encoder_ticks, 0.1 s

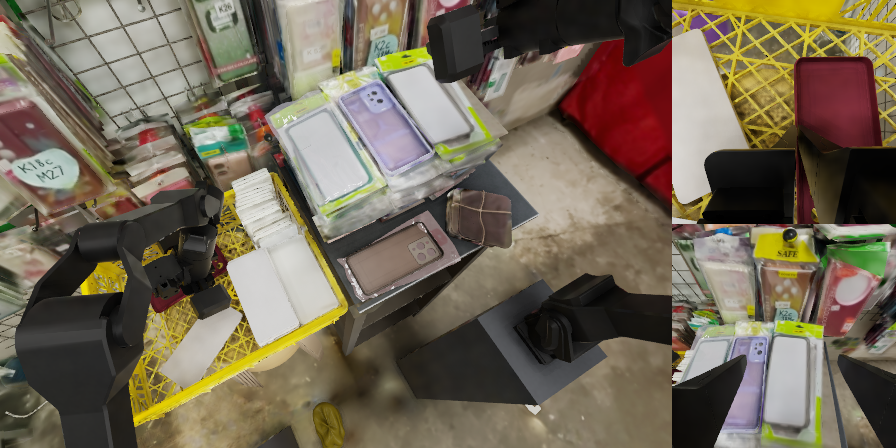R joints 0 70 74 -44 0 0, 352 -291 486, 77 0 -63, 0 -100 1, 86. L joints -23 147 97 -55 -23 -125, 381 201 87, -7 45 -89, 99 15 0, 0. Camera 80 31 752, 40 -21 -89, -47 -88 0
2045,2839,2884,1553,2051,2045,86,1785,3724,3153,1421,1786,627,0

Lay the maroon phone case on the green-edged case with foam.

2045,2839,2885,1553,2051,2045,86,1785,3707,3142,1419,1785,626,0
